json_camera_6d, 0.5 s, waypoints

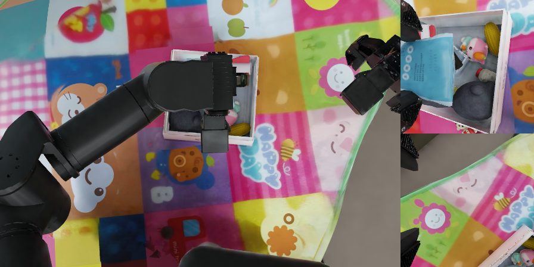R 331 -90 983, 1 20 98, -65 -75 15, 82. L 28 -114 1064, 1 -13 99, -100 2 1, 64. Camera 1133, 0 -22 -98
{"right": {"position": [0.331, -0.090, 0.983], "rotation": [-0.763, 0.634, -0.124, -0.646, -0.747, 0.154], "gripper": 0.082}, "left": {"position": [0.028, -0.114, 1.064], "rotation": [0.018, 0.991, 0.133, -1.000, 0.017, 0.008], "gripper": 0.064}}

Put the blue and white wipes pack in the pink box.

{"right": {"position": [0.332, -0.090, 0.983], "rotation": [-0.764, 0.634, -0.122, -0.645, -0.748, 0.153], "gripper": 0.082}, "left": {"position": [0.056, -0.093, 1.113], "rotation": [-0.075, 0.989, 0.129, -0.997, -0.079, 0.022], "gripper": 0.023}}
